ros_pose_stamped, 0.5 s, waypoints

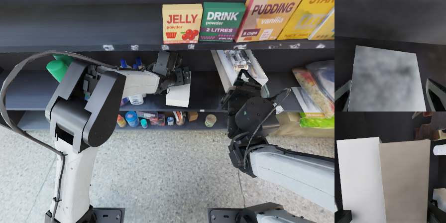R 381 -226 204, 97 -22 2, 4 8 -100, 60. L 542 -50 53, 68 -40 -62, -15 -90 41, 98. Camera 55 -3 541, 53 0 -85, 0 -100 0
right_pose: {position: {x: 0.3810, y: -0.2260, z: 0.2042}, orientation: {x: -0.411, y: 0.565, z: -0.538, w: 0.472}}
right_gripper: {position: 0.0602}
left_pose: {position: {x: 0.5415, y: -0.0505, z: 0.0525}, orientation: {x: 0.900, y: 0.008, z: 0.374, w: 0.223}}
left_gripper: {position: 0.0982}

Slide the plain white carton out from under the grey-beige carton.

right_gripper: {position: 0.0565}
left_pose: {position: {x: 0.4831, y: -0.1139, z: 0.0433}, orientation: {x: 0.907, y: -0.038, z: 0.339, w: 0.245}}
